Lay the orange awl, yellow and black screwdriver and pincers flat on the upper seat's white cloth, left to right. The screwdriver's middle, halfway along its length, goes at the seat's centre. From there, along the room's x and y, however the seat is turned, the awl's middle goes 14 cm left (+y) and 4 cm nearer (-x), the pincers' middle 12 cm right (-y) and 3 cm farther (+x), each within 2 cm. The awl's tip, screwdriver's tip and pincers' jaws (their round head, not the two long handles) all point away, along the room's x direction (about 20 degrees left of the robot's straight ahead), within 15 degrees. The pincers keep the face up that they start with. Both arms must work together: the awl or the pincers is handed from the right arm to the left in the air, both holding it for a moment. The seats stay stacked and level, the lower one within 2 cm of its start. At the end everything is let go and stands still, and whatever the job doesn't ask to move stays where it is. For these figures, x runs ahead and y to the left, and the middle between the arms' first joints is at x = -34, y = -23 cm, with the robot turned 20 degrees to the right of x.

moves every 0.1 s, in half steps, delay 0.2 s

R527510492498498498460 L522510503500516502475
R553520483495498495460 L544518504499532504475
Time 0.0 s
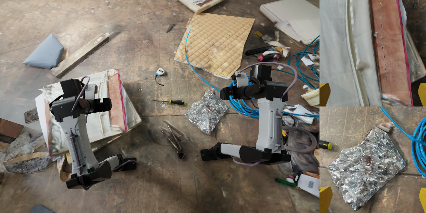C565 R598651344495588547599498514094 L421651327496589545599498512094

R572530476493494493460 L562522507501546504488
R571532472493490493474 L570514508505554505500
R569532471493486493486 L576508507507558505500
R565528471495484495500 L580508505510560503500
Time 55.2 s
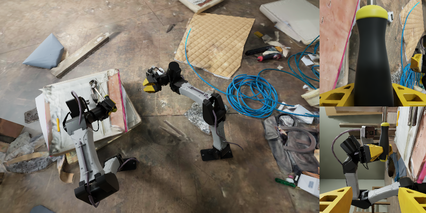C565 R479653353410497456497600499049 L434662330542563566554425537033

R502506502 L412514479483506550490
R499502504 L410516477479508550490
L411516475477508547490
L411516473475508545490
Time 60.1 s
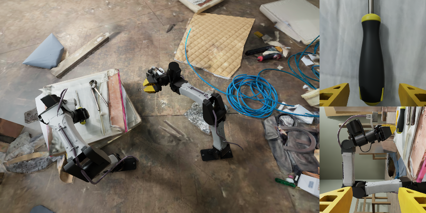C565 R479654354410497456498600498049 L388671317480593532590504543052

L532438446518500517500
L523458465512504512500
L512478484507504505500
L505496497
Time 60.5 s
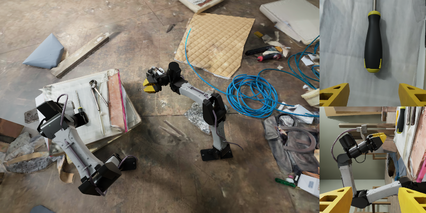C565 R479654354410497456498600498049 L393661309471587540588509546052

L504502501
hold
hold
hold
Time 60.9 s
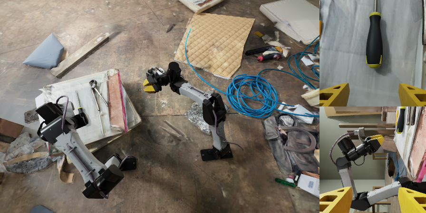C565 R479654354410497456498600498049 L393661308471586541589509545052

hold
hold
hold
hold
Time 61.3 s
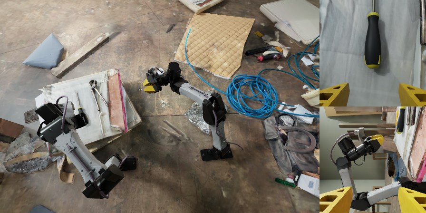C565 R479654354410497456498600498049 L394661309472586542589508544052

hold
hold
hold
hold
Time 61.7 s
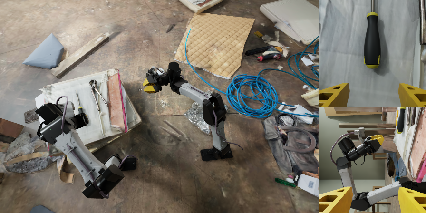C565 R479654354410497456498600498049 L394661309472586542589508544052

hold
hold
hold
hold
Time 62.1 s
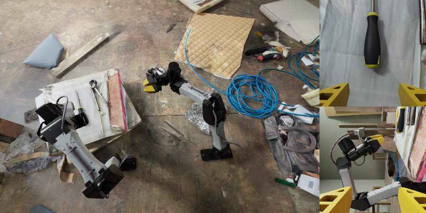C565 R479654354410497456498600498049 L394661309472586542589508544052

hold
hold
hold
hold
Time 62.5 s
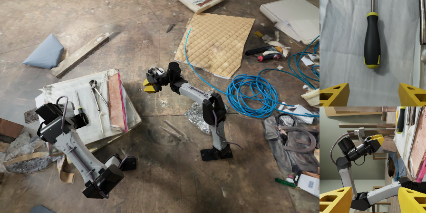C565 R479654354410497456498600498049 L394661309472586542589508544052

done
